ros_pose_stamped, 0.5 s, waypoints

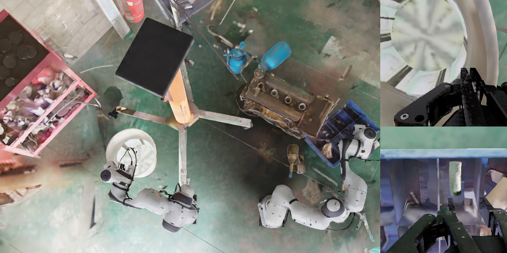R 411 -804 178, -1 0 -100, -65 76 1, 37. L 182 679 287, 11 -3 -99, -98 17 -11, 8. Camera 1 7 2567, 21 10 -97, 2 -99 -10
right_pose: {position: {x: 0.4113, y: -0.8038, z: 0.1783}, orientation: {x: 0.346, y: -0.938, z: -0.002, w: 0.004}}
right_gripper: {position: 0.0372}
left_pose: {position: {x: 0.1816, y: 0.6788, z: 0.2868}, orientation: {x: -0.641, y: 0.765, z: -0.046, w: 0.034}}
left_gripper: {position: 0.0078}

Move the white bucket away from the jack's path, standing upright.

right_pose: {position: {x: 0.4112, y: -0.8038, z: 0.1783}, orientation: {x: 0.346, y: -0.938, z: -0.002, w: 0.004}}
right_gripper: {position: 0.0370}
left_pose: {position: {x: 0.1842, y: 0.6781, z: 0.3051}, orientation: {x: -0.641, y: 0.765, z: -0.047, w: 0.038}}
left_gripper: {position: 0.0000}
